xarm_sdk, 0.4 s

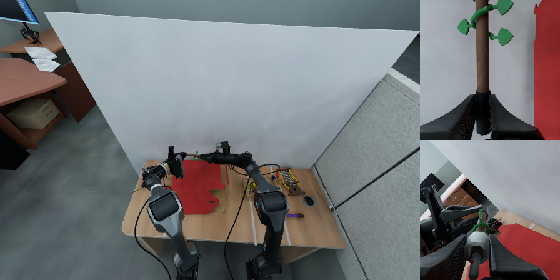R 427 137 227, 25 93 -27, 67 -37 -64, 22. L 447 249 197, 84 -46 -28, -39 -16 -91, 15. Camera -120 79 924, 69 3 -72, 8 -100 3
right.set_servo_cartesian([427.0, 137.1, 226.6, -112.8, -45.8, 1.6])
right.set_gripper_position(192)
left.set_servo_cartesian([447.1, 248.8, 196.9, -107.0, -18.0, -113.2])
left.set_gripper_position(132)

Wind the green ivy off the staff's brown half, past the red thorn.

right.set_servo_cartesian([421.9, 129.7, 227.7, -190.4, -73.7, 85.6])
right.set_gripper_position(92)
left.set_gripper_position(0)
